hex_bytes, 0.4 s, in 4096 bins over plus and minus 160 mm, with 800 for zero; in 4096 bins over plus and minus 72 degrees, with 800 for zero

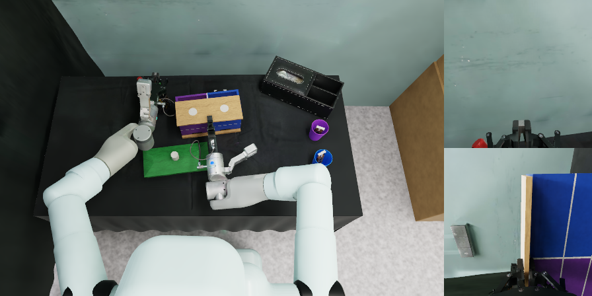R -49 1019 514, -13 0 99, -1 100 0, 6. L -248 997 679, 6 8 99, 100 3 -7, 8. Camera 1177, -1 93 37, 100 1 0

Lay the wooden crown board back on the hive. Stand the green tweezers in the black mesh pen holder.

8008008028008007FEFFF68081282A7FD800804FFF
